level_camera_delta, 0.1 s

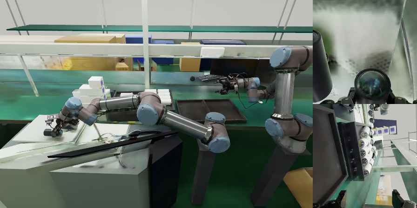R 487 629 1265, -94 26 23, -23 -96 14, 75. L -664 751 842, -63 78 4, -7 0 -100, 49. Camera 796, 0 53 85, 100 0 0

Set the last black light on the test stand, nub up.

R500500500500500500500 L500508499500500500459
